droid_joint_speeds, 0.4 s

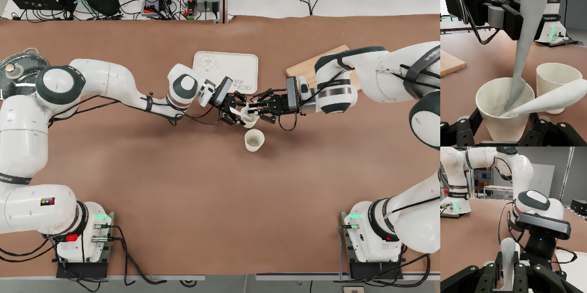R joints 41 18 -14 -139 112 111 -161, 391 -91 166, -1 97 -25, 100 2 7, 20. L joints 7 81 -60 -95 -16 151 112, 416 -90 52, -39 -84 -37, -91 42 0, 71. Camera -86 17 1037, 35 1 -94, 0 -100 -1

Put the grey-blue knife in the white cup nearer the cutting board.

[-0.01, -0.01, -0.01, -0.01, 0.00, -0.01, 0.00, 0.55, 0.00, 0.00, 0.00, 0.00, 0.00, 0.00, 0.00, 0.65]
